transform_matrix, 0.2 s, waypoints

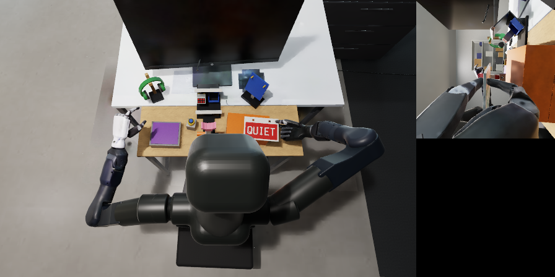R 395 -284 145, 35 93 10, 3 9 -100, 4, tips 15 102 167, 16 125 181, 0 92 117, -19 97 119, -36 103 117. L 388 323 245, 67 -69 -28, 58 25 77, 57, tips -5 84 166, -4 156 177, 10 97 113, 24 100 112, 41 104 109. Camera -16 19 1138, 31 1 -95, 0 -100 -1
right matrix: 0.937 0.030 0.349 0.395 -0.350 0.092 0.932 -0.284 -0.004 -0.995 0.097 0.145; gripper: 0.004; thumb: 0.015 0.102 0.167; index: 0.016 0.125 0.181; middle: 0.000 0.092 0.117; ring: -0.019 0.097 0.119; little: -0.036 0.103 0.117
left matrix: 0.464 0.585 0.666 0.388 0.681 0.246 -0.690 0.323 -0.567 0.773 -0.284 0.245; gripper: 0.057; thumb: -0.005 0.084 0.166; index: -0.004 0.156 0.177; middle: 0.010 0.097 0.113; ring: 0.024 0.100 0.112; little: 0.041 0.104 0.109

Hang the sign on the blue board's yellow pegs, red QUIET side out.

right matrix: 0.937 0.033 0.347 0.397 -0.349 0.096 0.932 -0.284 -0.003 -0.995 0.102 0.155; gripper: 0.000; thumb: 0.015 0.101 0.168; index: 0.016 0.126 0.182
left matrix: 0.464 0.584 0.666 0.387 0.680 0.247 -0.691 0.322 -0.568 0.773 -0.282 0.244; gripper: 0.061; thumb: -0.005 0.086 0.166; index: -0.004 0.155 0.177
